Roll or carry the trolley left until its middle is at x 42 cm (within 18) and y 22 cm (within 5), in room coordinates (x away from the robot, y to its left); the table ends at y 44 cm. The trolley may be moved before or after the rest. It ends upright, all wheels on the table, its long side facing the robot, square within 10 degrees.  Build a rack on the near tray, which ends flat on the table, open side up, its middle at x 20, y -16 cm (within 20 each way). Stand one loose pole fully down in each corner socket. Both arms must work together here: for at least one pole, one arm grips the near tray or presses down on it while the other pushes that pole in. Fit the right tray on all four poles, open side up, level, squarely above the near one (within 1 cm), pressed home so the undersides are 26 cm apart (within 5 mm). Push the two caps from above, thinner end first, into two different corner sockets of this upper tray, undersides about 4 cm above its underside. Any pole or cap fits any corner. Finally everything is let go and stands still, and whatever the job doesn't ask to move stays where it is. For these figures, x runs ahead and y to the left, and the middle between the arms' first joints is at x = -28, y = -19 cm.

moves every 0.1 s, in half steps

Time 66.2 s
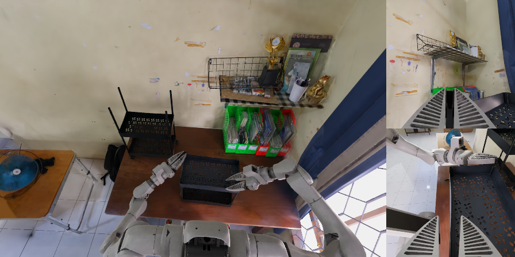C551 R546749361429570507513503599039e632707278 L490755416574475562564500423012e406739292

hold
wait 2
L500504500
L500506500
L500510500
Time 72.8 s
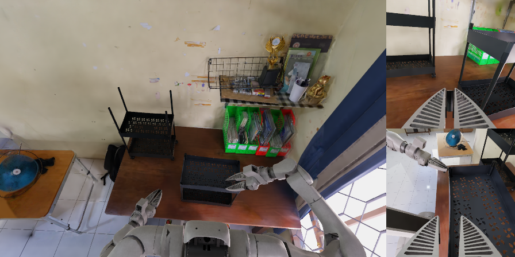C551 R546749361429570507513503599039e632707278 L454785367543535583590491457013e389696242

L575384504554524476490e535574483
L573382510554522476504
L576380516554522476500
L578380520552520476500
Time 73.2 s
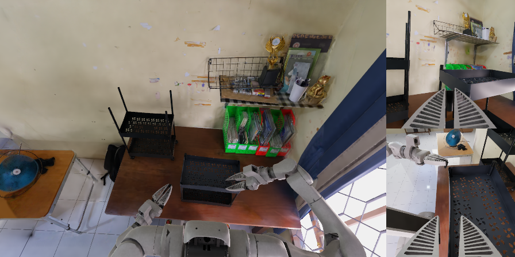C551 R546749361429570507513503599039e632707278 L471763367560496580580494440013e396711243

L568392523546516476490
L558404523540514479490
L540442521529510484504
L528474518521506488500
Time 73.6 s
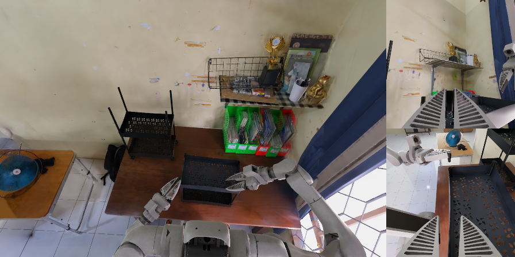C551 R546749361429570507513503599039e632707278 L483749370565470570573499432013e401726252

L511504511511502493500e530544522
L499518510504498496490e525530512
L496514506
L496502504500500500504
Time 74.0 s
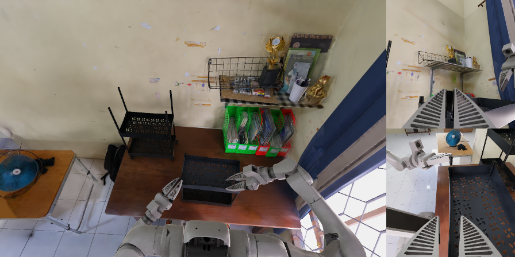C551 R546749361429570507513503599039e632707278 L484751371565467569573500431013e405732255

L496496502
L496498502
L496498504500498498490
L496498504
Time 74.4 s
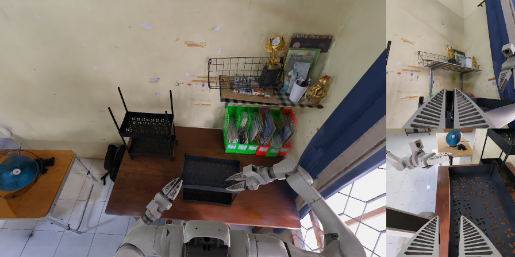C551 R546749361429570507513503599039e632707278 L484751371565467569573500431013e405732255

L496498502500500500504
hold
hold
L502500500500500500490
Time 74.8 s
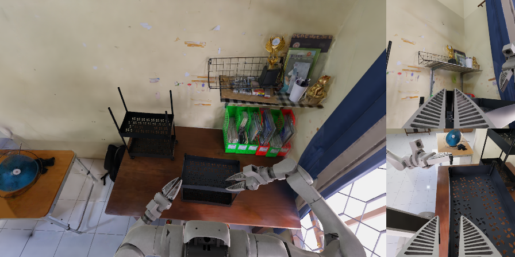C551 R546749361429570507513503599039e632707278 L483751371565467569573500431013e405731255

hold
L502502498500500500504
L504504498
L507508493
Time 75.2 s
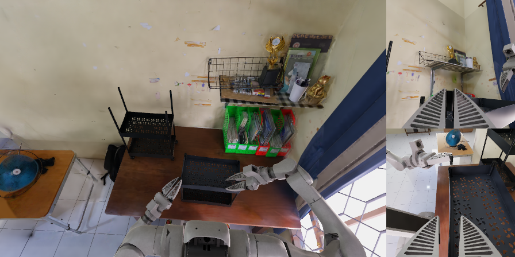C551 R546749361429570507513503599039e632707278 L483751371564467569573500432013e405732255

L511512489502500500490
L509518491
L504520496500500500504
L502516498
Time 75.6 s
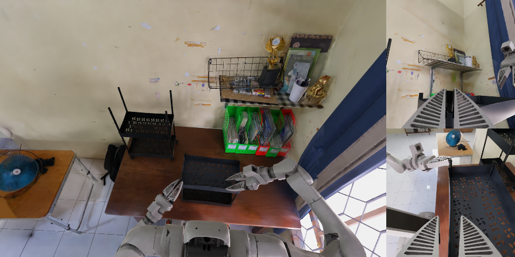C551 R546749361429570507513503599039e632707278 L485755370564467569573500432013e407734255

L502512498
L500506500502500500490
hold
L500500500500500500504
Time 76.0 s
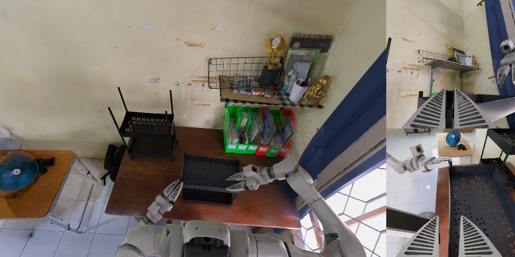C551 R546749361429570507513503599039e632707278 L484756370565466569573500432013e407735256

hold
hold
L502502500500500500490
hold
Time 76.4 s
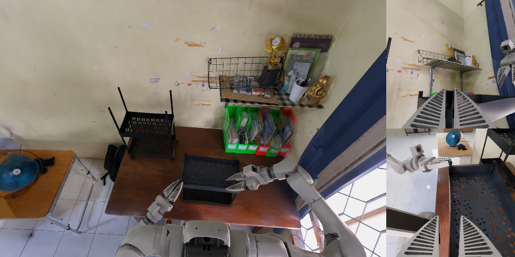C551 R546749361429570507513503599039e632707278 L485756370564467569573500432013e407735256

L500500500500500500504
L498500502
L496502504
L496508504500500500490
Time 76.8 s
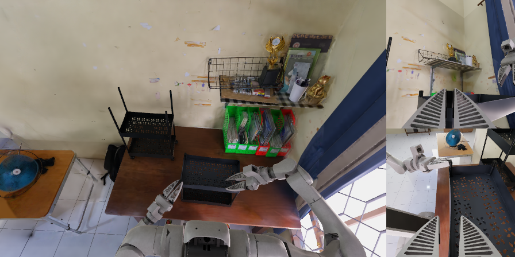C551 R546749361429570507513503599039e632707278 L484757370564467569573500432013e408735257

L498514502
L500508500500500500522
L500502502500500500522
L500502500500500500518
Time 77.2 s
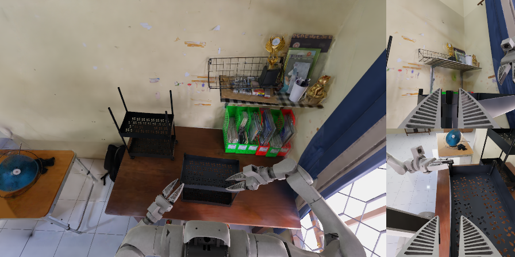C551 R546749361429570507513503599039e632707278 L484758370564467569573500432032e408735257

hold
hold
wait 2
L493492493
L485488483
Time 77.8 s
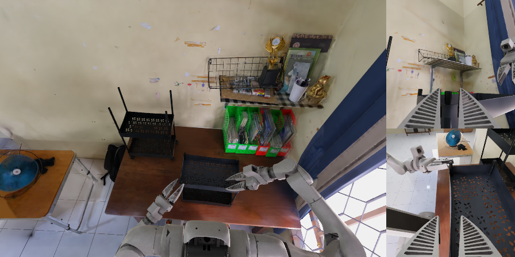C551 R546749361429570507513503599039e632707278 L484757370564466569573500432033e407734256

L465476465e485470463
L452466448e478456452
L453466444
L458470445
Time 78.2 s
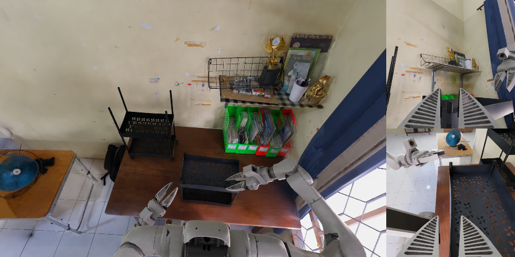C551 R546749361429570507513503599039e632707278 L475750361564466569573500432033e404727249

L469480460
L482488473e500480474
L491494489e508494479
L496500496
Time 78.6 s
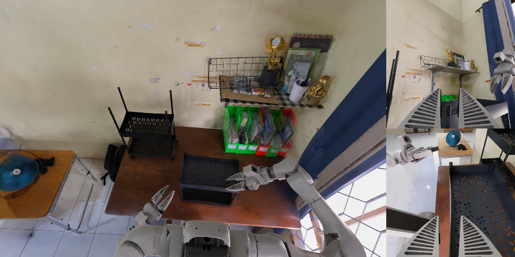C551 R546749361429570507513503599039e632707278 L472748356565466568573500431033e402723245

hold
hold
hold
hold
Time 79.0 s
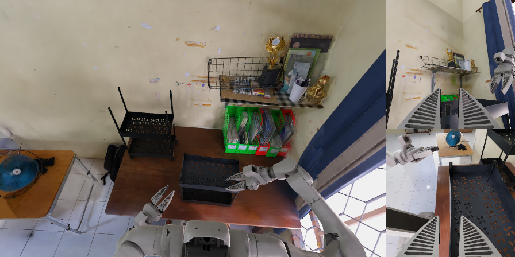C551 R546749361429570507513503599039e632707278 L472748356565467569573500432033e402723245

hold
hold
hold
hold
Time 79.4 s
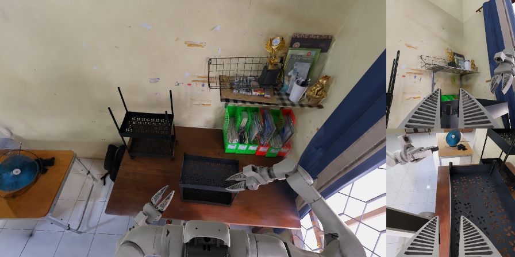C551 R546749361429570507513503599039e632707278 L471748356564467569573500432033e402723245

hold
hold
hold
hold
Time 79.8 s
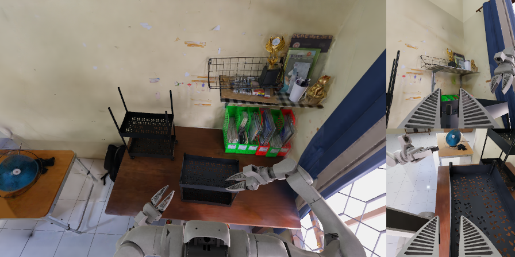C551 R546749361429570507513503599039e632707278 L471748356564467569573500432033e402723245

done
